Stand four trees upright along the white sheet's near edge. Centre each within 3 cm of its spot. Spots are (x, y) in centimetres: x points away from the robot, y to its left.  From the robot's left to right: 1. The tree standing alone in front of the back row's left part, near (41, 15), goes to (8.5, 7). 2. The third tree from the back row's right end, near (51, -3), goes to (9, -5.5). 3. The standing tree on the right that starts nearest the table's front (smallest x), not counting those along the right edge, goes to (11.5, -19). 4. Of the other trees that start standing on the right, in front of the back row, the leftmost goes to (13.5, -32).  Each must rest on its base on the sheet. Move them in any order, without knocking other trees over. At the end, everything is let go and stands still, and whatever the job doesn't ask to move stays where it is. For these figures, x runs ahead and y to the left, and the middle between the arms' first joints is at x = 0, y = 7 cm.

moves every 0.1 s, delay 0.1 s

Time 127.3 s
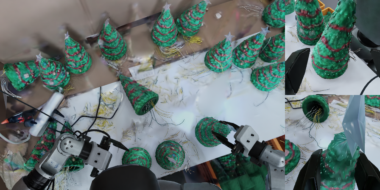C577 R561677265430545555562501578034e580640200 L490680240581546465461497408081e427656216

R492524480499496499490 L492493506
R497524491 L498497503e497490501
R499522493 L498498503e497489502
R499514495498500500533 L499498502
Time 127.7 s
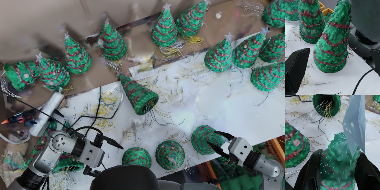C577 R559683259428545552558499581034e577643196 L487678241581546464461498408081e426653216

R499509496498501500533 L501499502
R499506496498500500527 L500499503
R499505496498500501508 L499500502
R499504496
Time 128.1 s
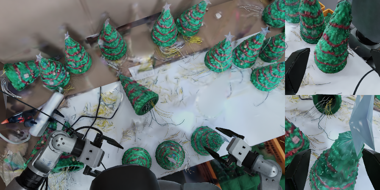C577 R559685259428545552558499581066e577644196 L487677241582545465461498408081e426652216

R499504497
R499503498
R500502498
hold
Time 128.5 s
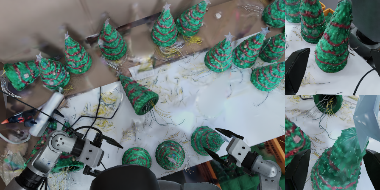C577 R558685259428545552558500581066e577645196 L487677241582546465461499408081e426651216

hold
hold
R509495494500501500516
R518489488500501500516
R530479484501501500509
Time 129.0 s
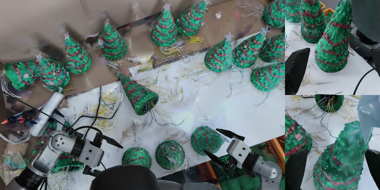C577 R561685256428546551558502581081e577643195 L487677241582546465461499408081e426651216

R536474484
R539474497502506499500
R539476512502510498500
R534479535500517498500e512482516
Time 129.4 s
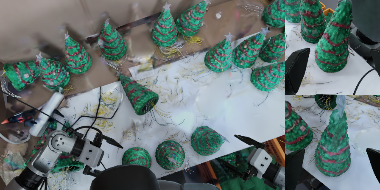C577 R571678252429547553561501579081e577640195 L487677241582546465461499408081e426651216

R531482551499522498500e514481522
R521486563499525498500
R515488568499527499500
R506491570499527499500
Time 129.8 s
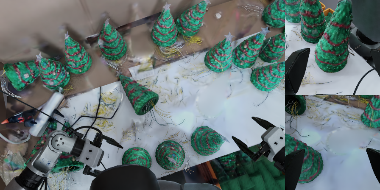C577 R581674269446551567578501562081e582634203 L487677241582546465461499408081e426651216

R502493571499527499500
R497496569499527500500
R496499568500528501500
R496506560499527502500e500509546
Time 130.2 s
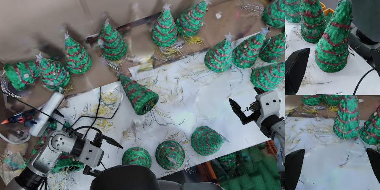C577 R581672295470552580594499535081e586632216 L487677242582546465461499408081e426651216

R498509554499525501500e496511546
R503514540498522500500
R505516530498518499500
R506513515498511499500
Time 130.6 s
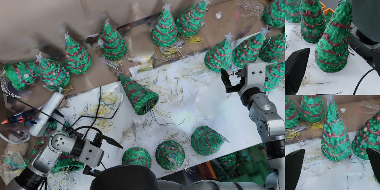C577 R579674316493551586600501507081e586636232 L487677242582546465461499408081e426651216

R505506506499505499500
R504501501
R501494504
R501492504
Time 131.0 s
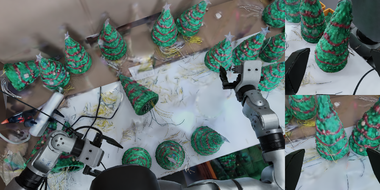C577 R580678317497553585600501503081e585638234 L487677242582546465461499408081e426651216

R500491505
R500491505
R500493504
R500495502
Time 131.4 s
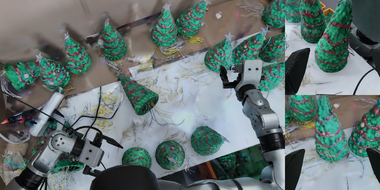C577 R580677317497552585600501502081e585638235 L487677242582546465461499408081e426651216

R499497502
R499498501
hold
hold
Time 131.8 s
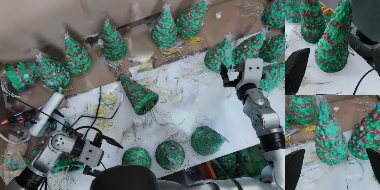C577 R580675318497551586600501503081e584638236 L487677242582546465461499408081e426651216

R501502499
R501502499
hold
R495506515499499500500
R490511531498498500500
R490522543496498498500
R496536541492499496500
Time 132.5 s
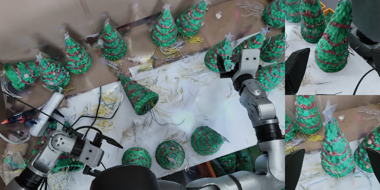C577 R576674327494548588600504505081e582641242 L487677242582546465461499408081e426651216

R501535533493500495500
R506529524494500495500
R507519511496500495460
R505508505498500496460
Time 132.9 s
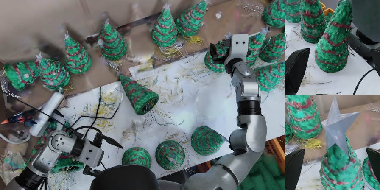C577 R575683340494552585600503505075e572646256 L487677242582546465461499408081e426651216

R501503500499499497460
R495500501500498499460
R494499502501498499464
R494499502501498499469
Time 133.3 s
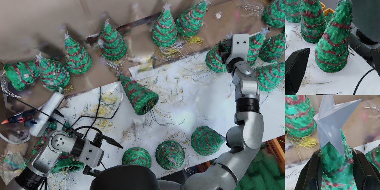C577 R577684340496554584600501504033e570647258 L487677242582546465461499408081e426651216

R495499502500498500469
R497499501500499500469
R498491496500498500490
R498483491500496500490
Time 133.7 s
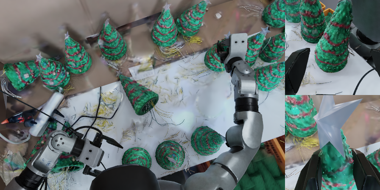C577 R576684340495554584600499507033e572646257 L487677242582546465461499408081e426651216

R498479481500491501490
R497478474501487502490
R496484482502490503490
R492488495503494504490
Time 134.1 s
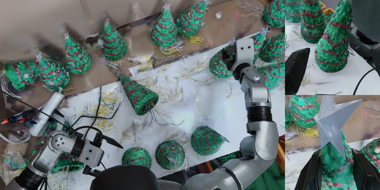C577 R577680332488556582599498516033e577643251 L487677242582546465461499408081e426651216

R494489504503499503490
R500494502
R500494502
R501495502
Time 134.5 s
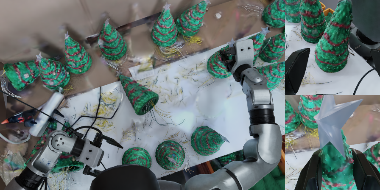C577 R575678331484554582598500519032e578642250 L487677242582546465461499408081e426651216

R501496501
R502497501
R501498501
hold
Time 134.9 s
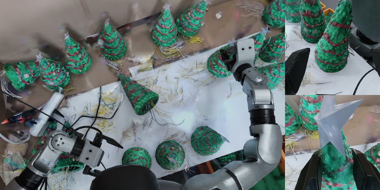C577 R575677332484554583598500519032e578642250 L487677242582546465461499408081e426651216

hold
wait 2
R503498488500494500490
R506496476500489500490
R509494461501482501490
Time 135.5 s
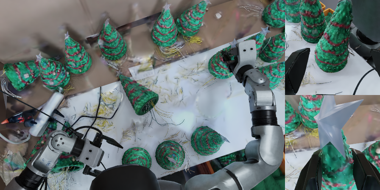C577 R578678327482556581597499523032e580639246 L487677242582546465461499408081e426651216

R507490455502478503490
R512489447504476503490
R513489443505476504490
R515488441506480503490
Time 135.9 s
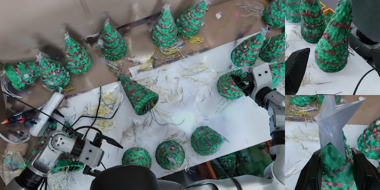C577 R584680305460558571588503547032e585633234 L487677242582546465461499408081e426651216

R516487441507483502490
R511488440507488502490
R509493438506493501490
R503498443504497501490
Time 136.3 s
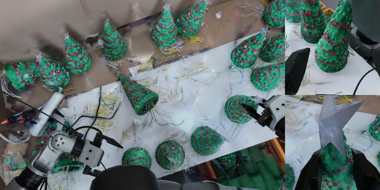C577 R588678281448554566580503560032e586630222 L487677242582546465461499408081e426651216

R499501452504499500490
R498513468
R500523480e499518484
R503526488498502499490e499521491
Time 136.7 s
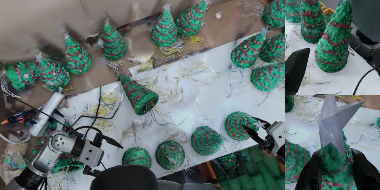C577 R586679271446550568578499562032e585630213 L487677242582546465461499408081e426651216

R506526487495503499490
R506519488494502499533
R506512489495502499533
R506510488495503499527
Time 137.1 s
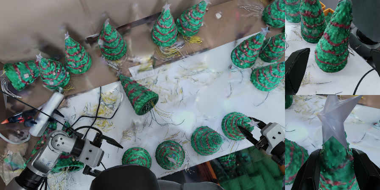C577 R586684271446550568578498562057e585635212 L487677242582546465461499408081e426651216

R505507489496503500508
R504507489496503500500
R504507489496502500500
R503505493497502500500
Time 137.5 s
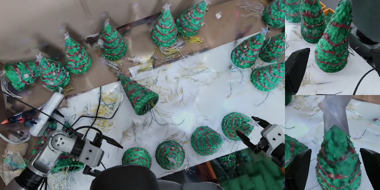C577 R587685269447551568579499562064e585635211 L487677242582546465461499408081e426651216

R502503496
R502502497
hold
hold
